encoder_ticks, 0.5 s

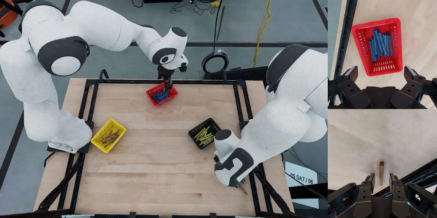R joints 17 15 22 -167 93 147 -41, -226 -352 25, -48 -39 -79, 57 -82 6, 27. L joints 21 20 12 -120 -5 124 -32, 260 22 140, -14 22 -97, -93 -36 5, 85. Camera -312 4 1016, 44 1 -90, 1 -100 -1
2239,2223,2300,152,3102,3726,1585,27,2292,2274,2183,686,1991,3456,1686,85

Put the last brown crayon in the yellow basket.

2238,2223,2300,152,3102,3726,1585,27,2291,2278,2185,693,1992,3456,1683,85
